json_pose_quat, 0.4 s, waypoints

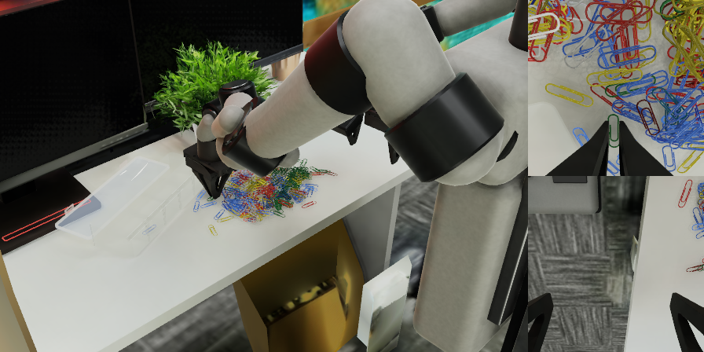R 297 -178 144, -3 1 -100, 100 0 -3, 89. L 533 2 13, 0 0 -100, -100 -6 0, 8. Camera -270 646 773, 59 -57 -58, -70 -72 0
{"right": {"position": [0.297, -0.178, 0.144], "rotation": [0.013, -0.706, -0.708, 0.007], "gripper": 0.089}, "left": {"position": [0.533, 0.002, 0.013], "rotation": [0.002, -0.729, 0.685, -0.001], "gripper": 0.008}}

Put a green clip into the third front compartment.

{"left": {"position": [0.540, 0.029, 0.068], "rotation": [0.012, -0.738, 0.674, -0.015], "gripper": 0.004}}
